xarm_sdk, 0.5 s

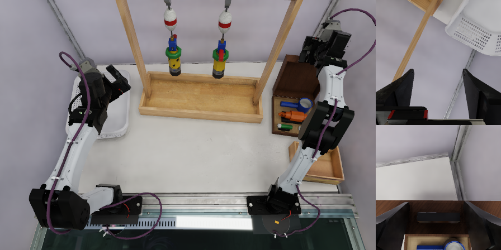R 561 -494 239, 89 -15 -43, -16 -99 0, 74. L 376 291 279, 93 11 -36, -26 87 -41, 89. Camera -180 3 948, 50 2 -87, 0 -100 -2
right.set_servo_cartesian([560.5, -494.5, 238.7, 179.6, -64.4, -9.0])
right.set_gripper_position(709)
left.set_servo_cartesian([375.9, 291.2, 279.2, -131.2, 56.8, -119.7])
left.set_gripper_position(850)

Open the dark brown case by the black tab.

right.set_servo_cartesian([481.5, -481.2, 230.0, 169.8, -51.3, 7.0])
right.set_gripper_position(609)
left.set_servo_cartesian([376.0, 291.2, 279.3, -131.2, 56.8, -119.7])
